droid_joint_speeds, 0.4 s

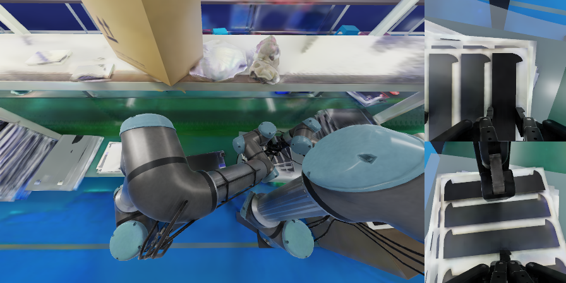R joints 54 -79 127 -124 -75 47, 424 -366 25, -4 34 -94, 100 9 -1, 0. L joints 25 -54 90 -126 -90 -76, 401 -244 24, 0 0 -100, -18 98 0, 35. Camera 107 7 767, 47 -1 -88, -1 -100 1

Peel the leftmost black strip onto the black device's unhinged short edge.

[0.00, 0.00, 0.00, 0.00, 0.00, 0.00, 1.00, 0.00, -0.05, -0.03, 0.08, 0.00, 0.00, 1.00]
